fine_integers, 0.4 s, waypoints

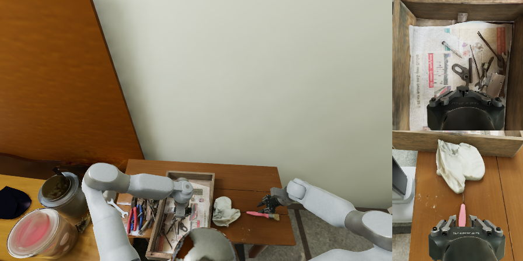R 399 -308 90, 5 40 -92, 100 -3 4, 30. L 333 104 54, -8 0 -100, 0 100 0, 0. Camera -49 13 1200, 68 4 -74, 6 -100 0
39900,-30834,8999,-20364,-19891,-4623,2958,33334,10444,5446,11,-30584,-52,0

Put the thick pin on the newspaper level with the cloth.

40022,-30560,9255,-20292,-19966,-4670,2986,29312,12463,4167,454,-30556,-48,1400
